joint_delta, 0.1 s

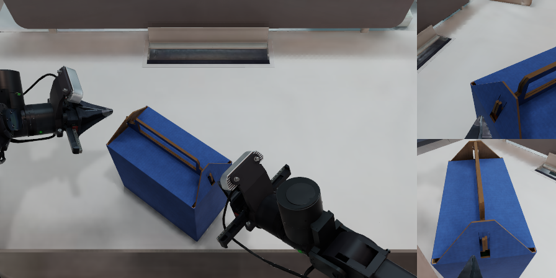R joints 45 71 53 -5 -1 -2, 291 -11 247, 62 67 -41, 74 -68 0, 0. L joints 10 105 90 -38 66 53, 453 222 244, 39 -85 -35, -91 -42 -1, 0. Camera -3 10 867, 53 1 -85, 1 -100 -1

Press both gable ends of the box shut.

R495471491474490497500 L512526543449511532500
